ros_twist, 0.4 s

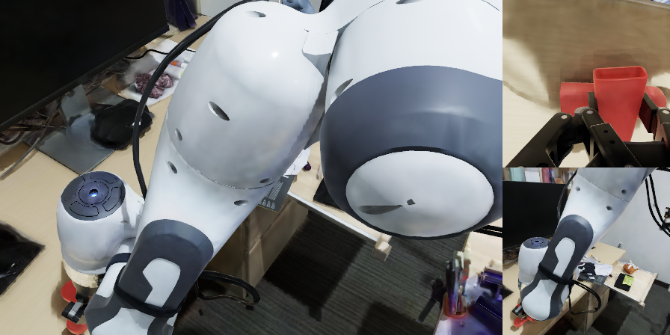R 641 188 36, 26 6 -97, -13 99 2, 43. Camera 238 341 763, 35 -57 -75, -85 -52 0

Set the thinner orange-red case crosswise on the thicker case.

twist: {linear: {x: -0.003, y: -0.002, z: 0.018}, angular: {x: 0.02, y: 0.00, z: 0.00}}
gripper: {position: 0.076}
